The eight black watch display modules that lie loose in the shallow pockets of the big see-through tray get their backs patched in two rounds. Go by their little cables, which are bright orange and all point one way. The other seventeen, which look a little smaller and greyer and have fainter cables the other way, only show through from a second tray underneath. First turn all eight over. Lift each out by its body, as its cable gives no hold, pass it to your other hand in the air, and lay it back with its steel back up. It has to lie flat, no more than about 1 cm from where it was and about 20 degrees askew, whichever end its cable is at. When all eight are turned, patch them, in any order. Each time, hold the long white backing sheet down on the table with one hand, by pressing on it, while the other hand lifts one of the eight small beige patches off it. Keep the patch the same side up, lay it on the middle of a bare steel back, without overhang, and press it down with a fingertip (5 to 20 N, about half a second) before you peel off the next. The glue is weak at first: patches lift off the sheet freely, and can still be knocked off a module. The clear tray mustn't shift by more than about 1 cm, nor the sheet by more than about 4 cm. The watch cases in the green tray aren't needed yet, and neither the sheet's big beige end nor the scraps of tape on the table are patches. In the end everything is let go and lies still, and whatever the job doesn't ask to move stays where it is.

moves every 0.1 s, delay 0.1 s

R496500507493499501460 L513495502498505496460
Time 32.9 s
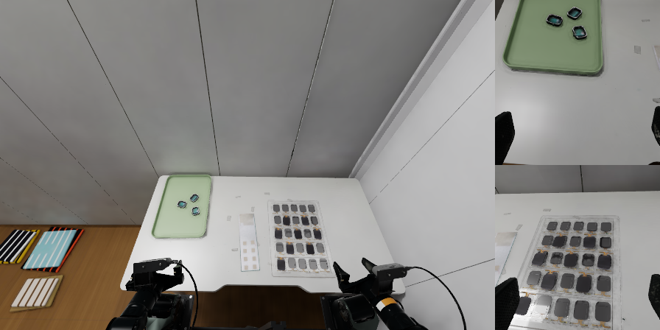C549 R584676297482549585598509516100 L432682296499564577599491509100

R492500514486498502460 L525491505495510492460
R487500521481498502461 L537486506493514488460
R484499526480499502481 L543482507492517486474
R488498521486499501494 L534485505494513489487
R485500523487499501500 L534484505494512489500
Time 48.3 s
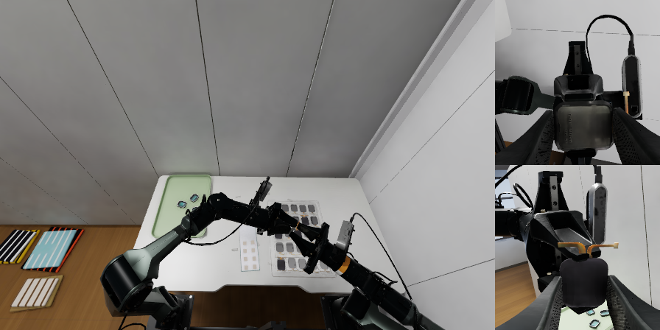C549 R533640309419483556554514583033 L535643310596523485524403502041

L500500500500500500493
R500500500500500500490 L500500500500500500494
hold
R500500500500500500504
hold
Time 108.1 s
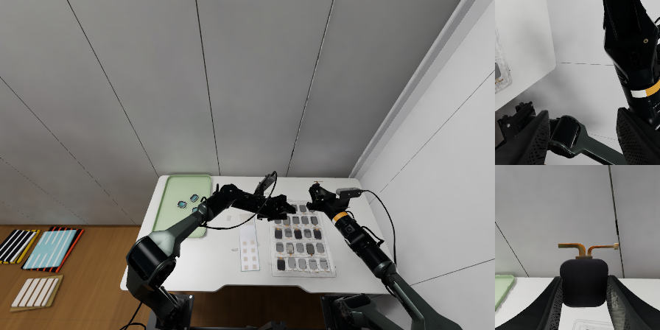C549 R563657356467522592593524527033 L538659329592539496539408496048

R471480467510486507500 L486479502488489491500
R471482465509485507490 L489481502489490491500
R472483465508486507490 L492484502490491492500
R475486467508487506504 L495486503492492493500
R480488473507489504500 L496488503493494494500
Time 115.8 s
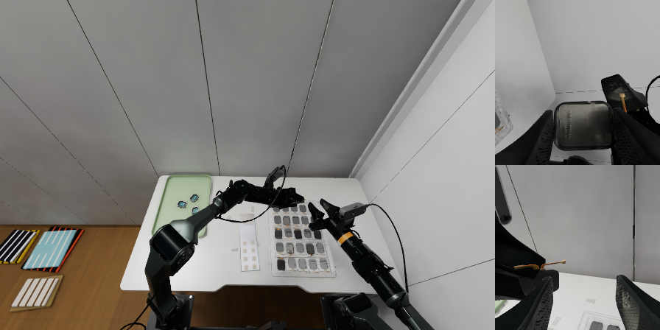C549 R561657342462517591592514536048 L549663344594534504534409478042

R530517521494513489500 L516521513516505504490
R531519520492512488500 L517523513516506505490
R533522519491513487500 L518526514518506505504
R530519516492511489500 L516522512516505504500
R531522514490511488500 L516525513517506505490
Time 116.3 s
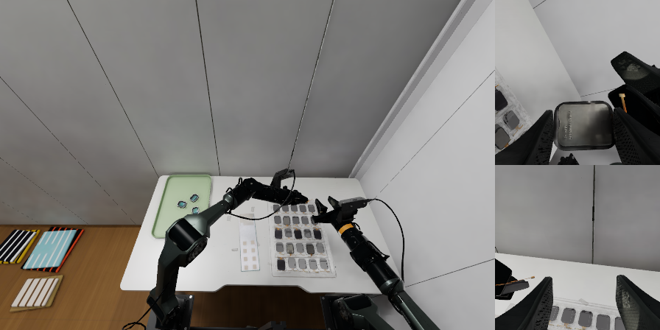C549 R572666349479531593598502521048 L555672349592539503536418456042

R533526514488511486500 L518527514518506505490
R529521511490509488500 L515523512515505504504
R530524509488508488500 L516527512516506504500
R531528507486508488500 L517530513518507504490
R526524505487507490500 L514525510516506504490
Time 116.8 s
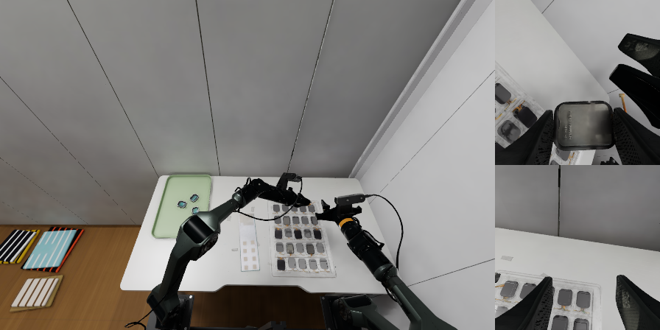C549 R583676354495547588598487512048 L561682354590543503535431437042

R526527503485506491500 L515528510516506504504
R528530501483506490500 L517532511518507505500
R523525500486505492500 L514525509515505504490
R522528497484504492500 L514530509516506504490
R523531495482503492500 L516534510518508504504
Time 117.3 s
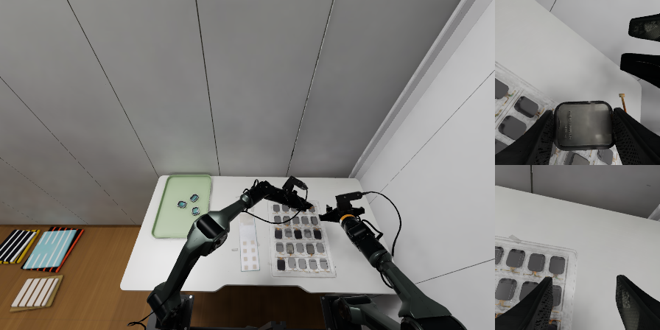C549 R591688355508564577597477510048 L566693358588548503531448421041

R518525496485502494500 L513526508515506503500
R516527493484501495500 L513531507516506504490
R516529491482500495500 L514534507518507504490
R514524492484500496500 L513527506515506503504
R512526489483499497500 L512532505515507504500
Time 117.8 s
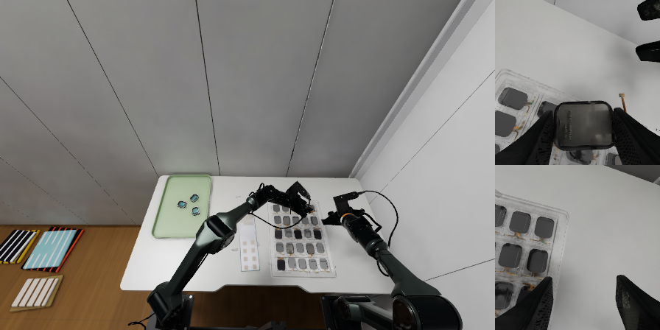C549 R597699352513578561594471516048 L571706361586551503523467408041

R510528488481498497500 L512536505517508504490
R509524489484498498500 L511531504515507503490
R506523487483498499500 L510535503515507503504
R505522487484497500500 L510535502514506503500
R504521487485497501500 L510533503514506503490
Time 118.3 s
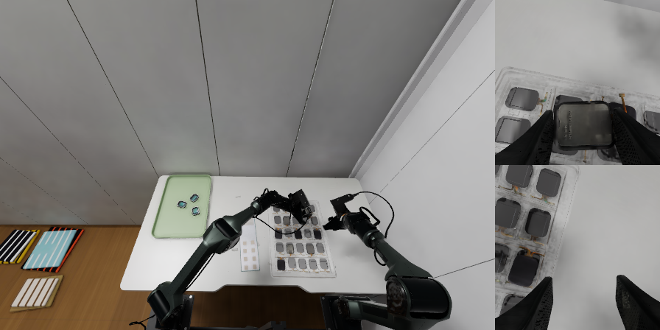C549 R600709348513589543592473527048 L574719363584555504514486402041

R503515490489498501500 L508524502510504502490
R502511491491499501500 L505520501507503501504
R501509493492499502500 L504517501505501501500
R502509493492499502500 L504515501504500500490
R501508493493500502500 L504513500503500500490
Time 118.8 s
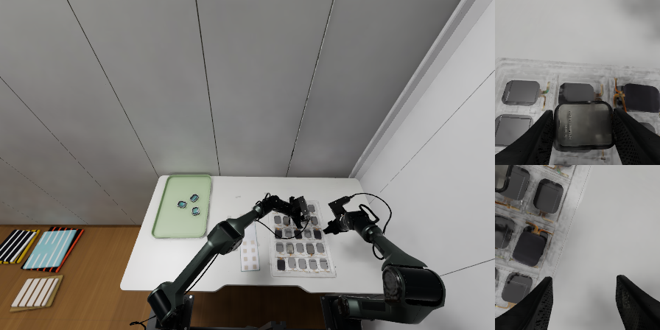C549 R600715345510594531591479535048 L575729363582557504507497400041

R501506494494500501500 L504512500502500499504
R501505495494500501500 L505510499
R502505495495500501500 L505509500502500499490
R502505495495500501500 L504509500
R502505495495500501500 L504509500502499500504
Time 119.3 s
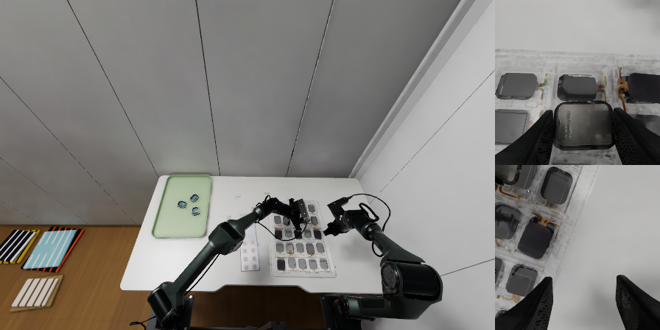C549 R599717343508596526591482538048 L575734363582557504506499400041

R502504495496501501500 L504506500
R502502496497501501500 L504504500501499499490
R502502497497502500500 L504501499
R502502497497502500500 L504501500501499499504
R502501498 L504501500
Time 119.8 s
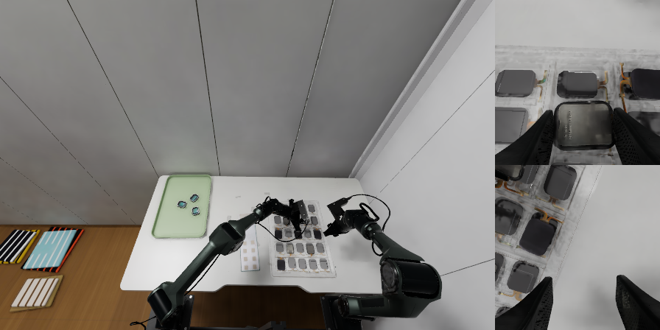C549 R599718342507597524590484540048 L575735363582557504506500400041

R502501498 L503501500501499499490
R501500498 L503501499
L502501499500499500504
L500502499
L499502499499500501490
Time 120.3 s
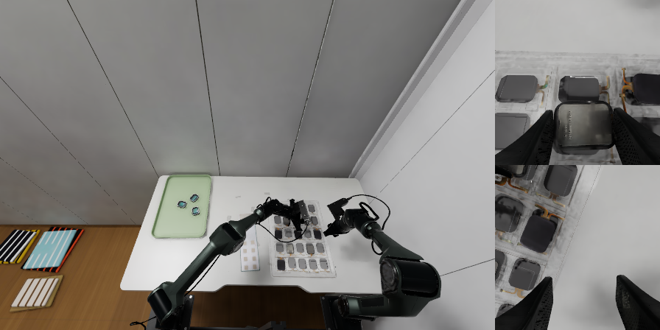C549 R599718342507597522591485539048 L576735363583556506506501400041

L499502500
L499502500499500501504
hold
L500499500500500500490
L500498500
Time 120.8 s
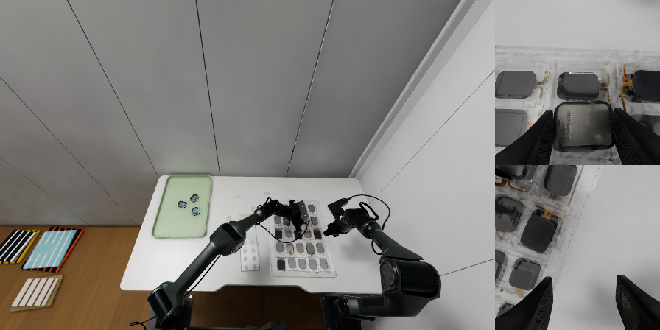C549 R599718342507597522591485538048 L576736363582557506507500400041

L500498500501500499504
L500503500
L500507499500501500490
L500509500
L499511500500500500504
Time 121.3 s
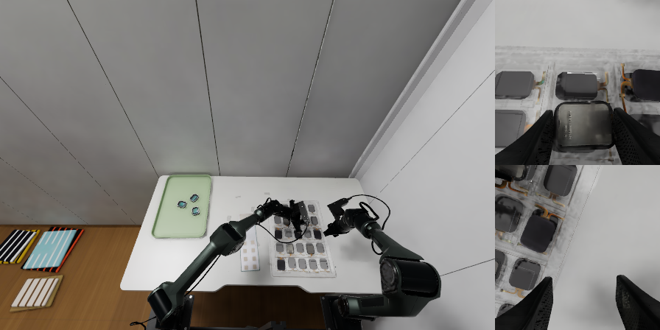C549 R599718342507597522591485538048 L576737363582557506506501400041

L499511501
L499510501501500499490
L499510501
L499510502500500500504
L498509502
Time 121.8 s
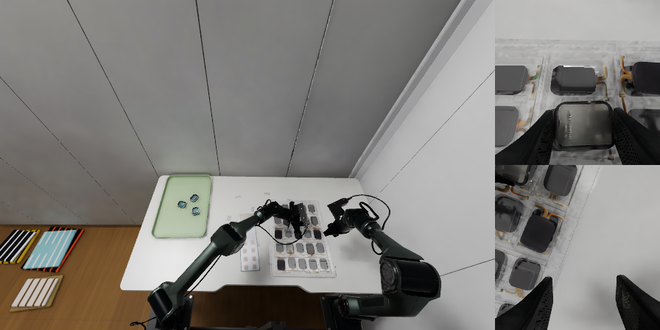C549 R599718342507597522591485538048 L576740362582556505505501400041

L498505502499499500490
L499502503
L499501503500499500504
L499501503
L498501503500499500490
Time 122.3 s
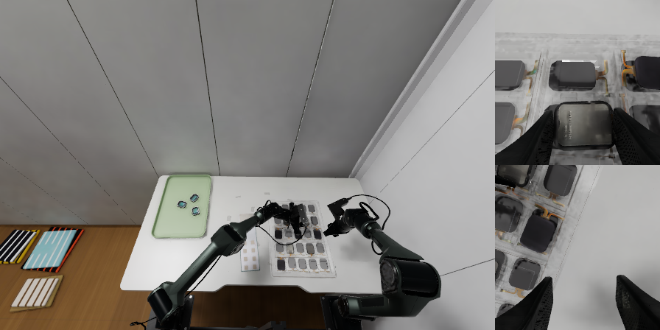C549 R599718342507597522591485539048 L576742362582557505505501400041

L498501503
L498501502500499500504
L499501502
L499501501500500500490
L499495501
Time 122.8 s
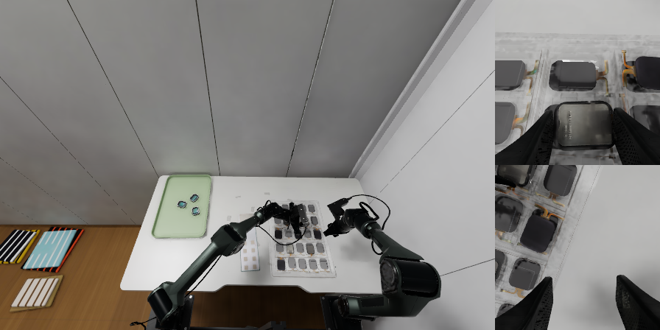C549 R599718342507597522591485539048 L576742362582556505505501400041

L500489500500500500504
L502493501500499500500
L504496504500498500490
L504497504
L503501503501499500504
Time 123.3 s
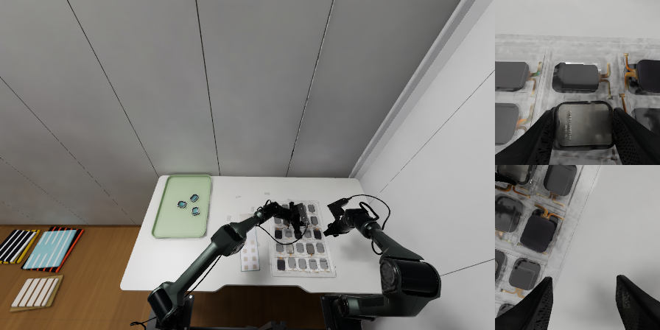C549 R599718342507597522591485539048 L577741363582557506507500400041

L501506501
L501507500500500500490
L501506500
L501505500501500500504
L501505500
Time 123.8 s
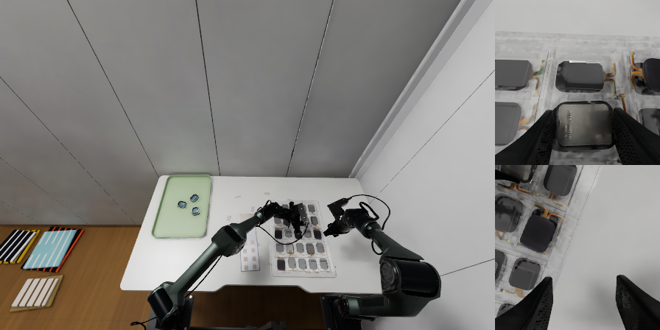C549 R599718342507597522591485539048 L577742364582556506507500400041

L501504500500500500490
L501504499
L500504499500500501504
L500504499
L500504499499500501490
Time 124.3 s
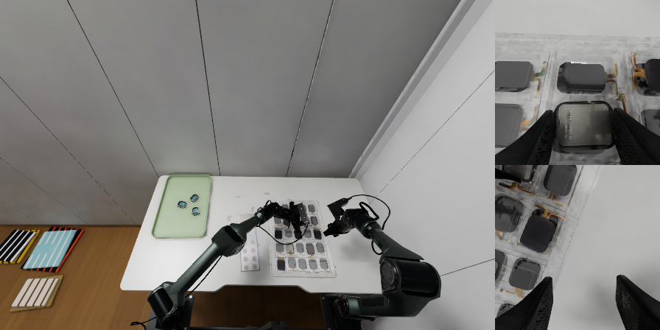C549 R599718342507597522591485539048 L577742364583556507507501400041

L500504499
L499504499500500501504
L499504499
L499504499500500500490
L499503499
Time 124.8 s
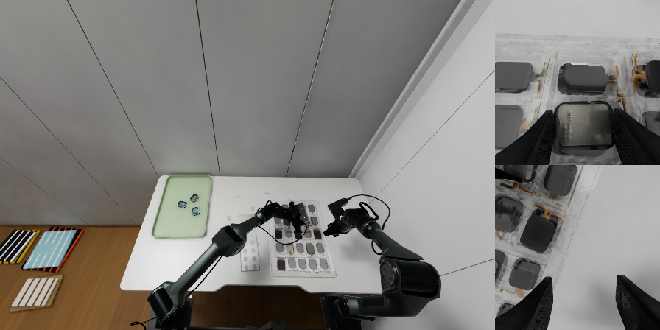C549 R599718342507597522591485539048 L577742364583556507508501400041

L499503499500500501504
L499503499
L499503499499500500490
L499503499
L499503499500500501504
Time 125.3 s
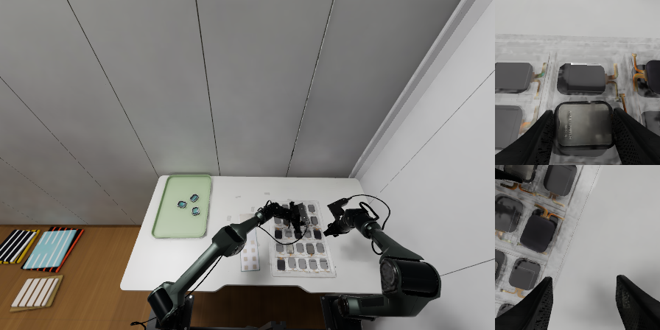C549 R599718342507597522591485539048 L577742364583556507507501400041

L499502499
L499502499499500500490
L499502499
L499502500500500500504
L499502499
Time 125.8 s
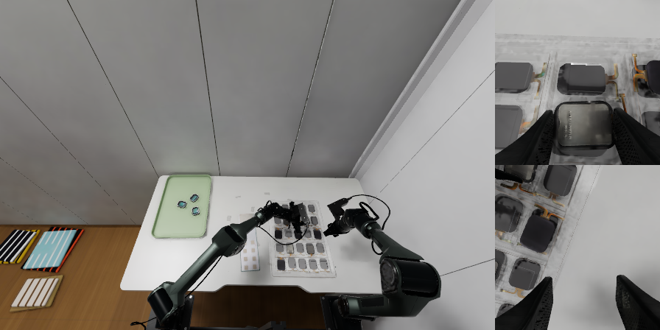C549 R599718342507597522591485539048 L578742364583556507508501400042

L499502500500500500490
hold
L500501500499500500504
L499499499
L499495498500500500490
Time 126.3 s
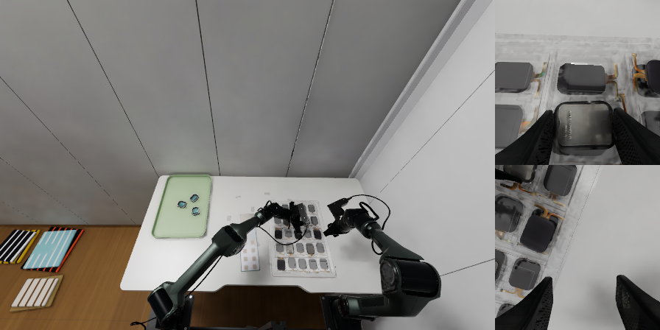C549 R599718342507597522591485539048 L577742364583556507508502400042

L498497497
L498498497500500500504
L499500498
L500502499500501500490
hold
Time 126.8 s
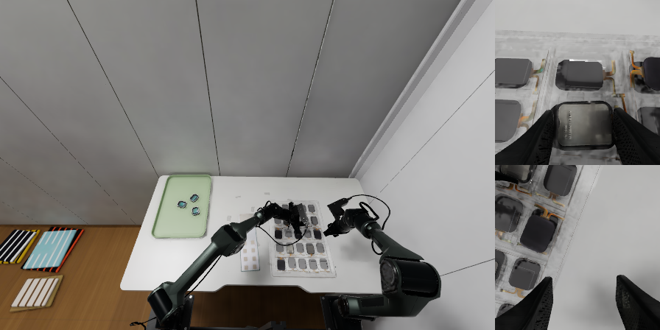C549 R599718342507597522591485539048 L576742363582556508508501400042

L501500499500501500504
hold
L501500499500500500490
L500501499500500500514
L500501499500500500506
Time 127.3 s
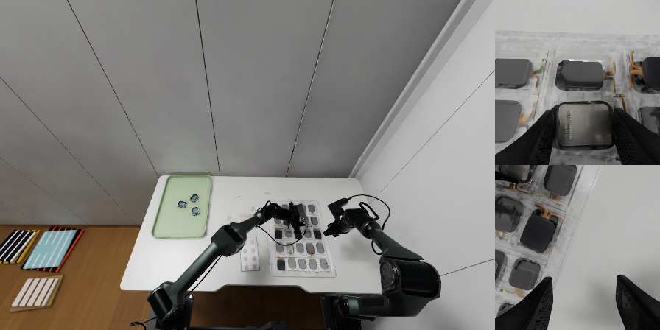C549 R599718342507597522591485539048 L576742364582556508508502400043

hold
L500502499
hold
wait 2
L500495499
L500489499
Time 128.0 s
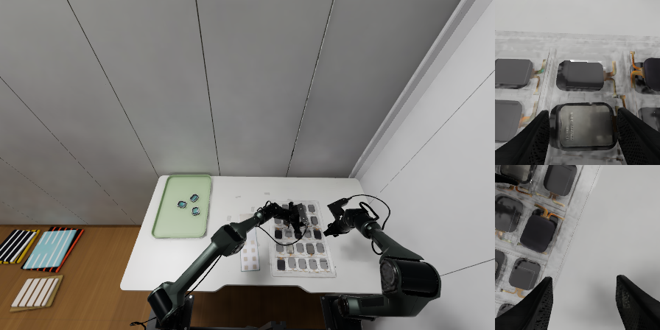C549 R599718342507597522591485539048 L576742364583556508508501400047

L490481502
L481473505499500500500
R490501499499495500500 L475464508497500498500
R480502498498490500500 L474454511496499496500
R475502497498488500500 L477447512496498494500
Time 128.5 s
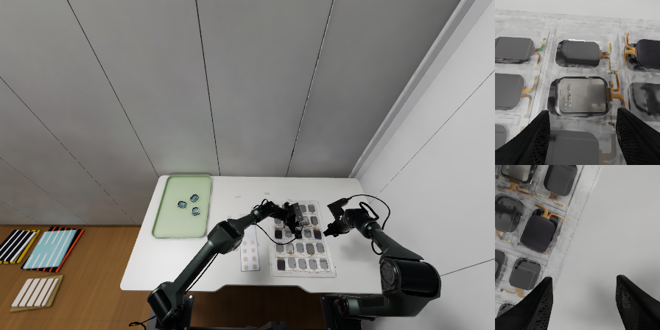C549 R598718342507597521590485540048 L569741363580560505509496400047

R470503495497485500500 L479440515496496493500
R467504493496485500500 L479436514496495492500
R466504491495484500500 L478436513495494491500
R475504492496489501500 L486447510496495492500
R476504491496489501500 L486447509495495492500
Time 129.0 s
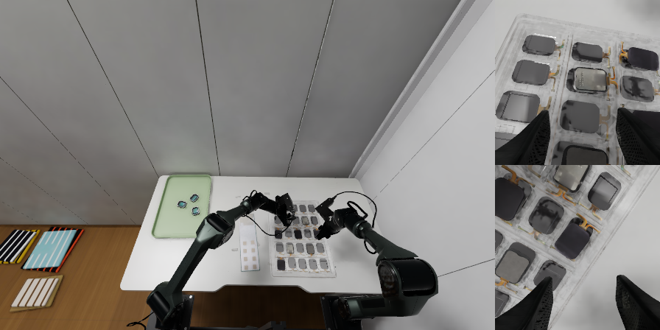C549 R587719341504598519581486557048 L558729366581558504514487402047

R473504490496487500500 L483444508493494492500
R468505488496485500500 L479439507492493491500
R476504490496489500500 L486447506495495492500
R477505488496489500500 L485446506494494492500
R475505486496487500500 L482444505492493491500
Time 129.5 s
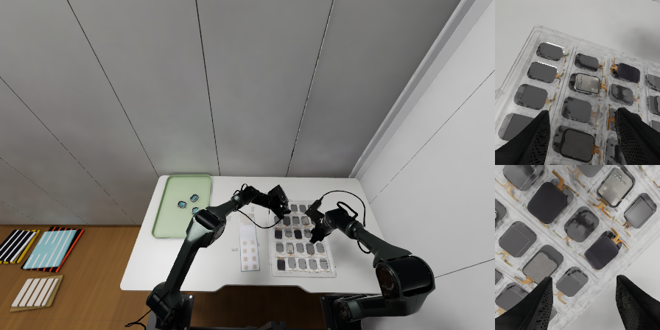C549 R578719338501599516570487570048 L550717368583555504521476405047

R470506484496485500500 L478440503490493491500
R478505487496489500500 L486447503494495492500
R478506485495489500500 L485447502494494492500
R476507482495487500500 L482445500492493491500
R472507480495484500500 L479441498490493491500
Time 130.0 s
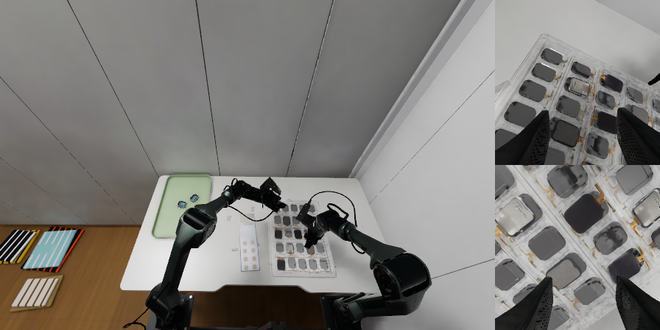C549 R569720334500599513557490581048 L541706368586551505528462412047

R470508478495483499500 L478437496488493490500
R470509475494482499500 L477436496487492490500
R473508476495484499500 L479441494489493491500
R474510474495483498500 L480441492488493491500
R473511471494482498500 L481440489487492490500
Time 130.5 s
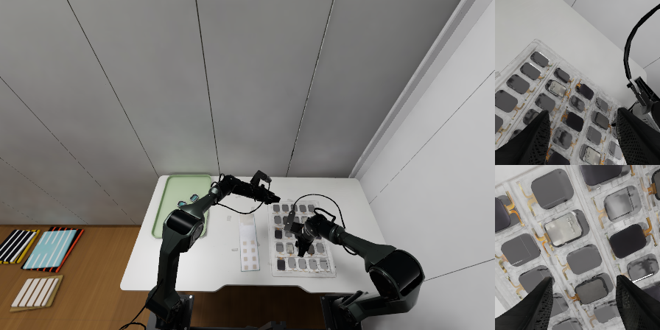C549 R557722327498600508536493593048 L532691365589546504533443424047

R477511474495484498500 L484445490488493491500
R477514472495484498500 L486445488488493491500
R475518470495483498500 L487444486486493491500
R479516473495486498500 L489450487489494492500
R480520480497490499500 L495448485488494492500
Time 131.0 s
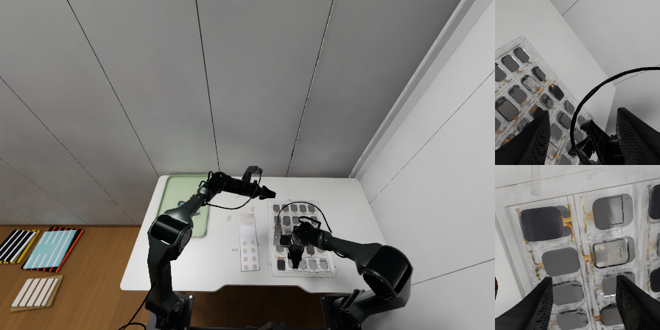C549 R548727317501600502513498599048 L526677360591541505536426443047

R481523487498493500500 L499449484487494492500
R484522490499495501500 L501453486489495493500
R488516493 L508460488493497494500
R492510495 L514467489497499495500
R494507496 L516469490500500495500
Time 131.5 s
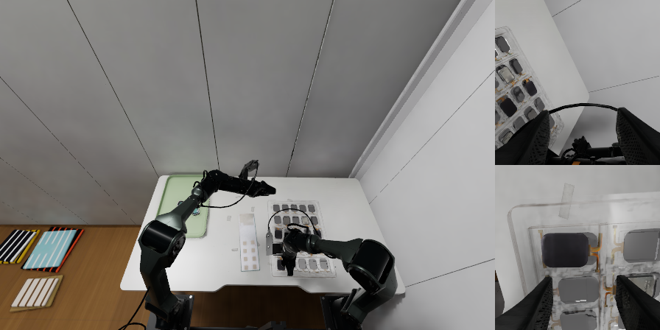C549 R542734313502600500503500600048 L526668356593538505536415461047

R495506497 L515469493502499495500
R495505497 L512471497503498496500
R495504497 L511471498503498496500
R495504497 L510470498503498495500
R495503498 L508472498503498496500
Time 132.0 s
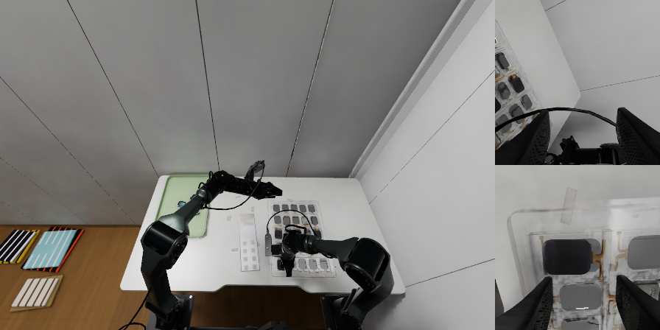C549 R541736313502600500503500600048 L531666353593537503536413465047

R494504498 L505474499504499496500
R493505498 L503474500504499496500
R493504498 L502474501505499496500
R494502499 L502475501505499496500
R495501500 L502475501505499496500
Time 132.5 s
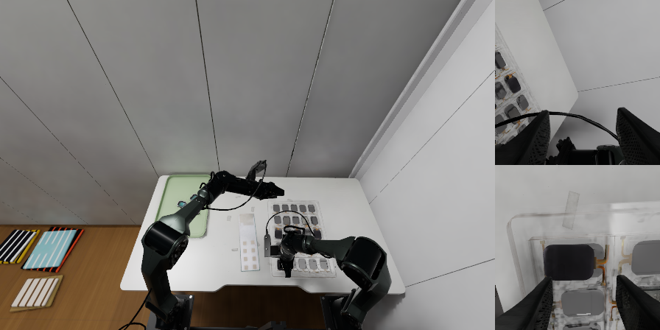C549 R541738313503600499503501600048 L532665353593537503536413466047

R495500499 L501478500504499497500
R495500499 L501484499503500497500
R496500499 L500491499
R496500500 L500497500
R498500500
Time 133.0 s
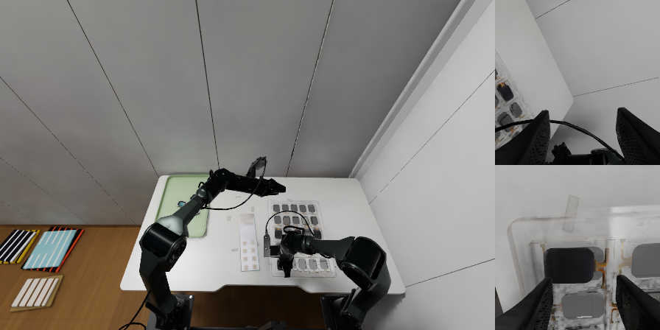C549 R540738313502600500504500600048 L533659353594534505533413463047

hold
hold
hold
hold
R499505497
